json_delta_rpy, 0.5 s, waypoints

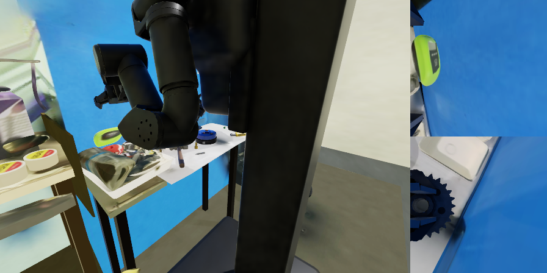R 386 -247 67, 44 23 -87, 47 -88 0, 34. L 360 218 250, 81 -14 -57, -16 -99 1, 107. Camera -402 537 393, 62 -70 -35, -75 -66 0

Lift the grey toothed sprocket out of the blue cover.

{"right": {"position": {"x": 0.0, "y": 0.0, "z": -8.0}, "rotation": {"roll": 0.1, "pitch": -0.4, "yaw": 0.0}, "grip": 0.53}}
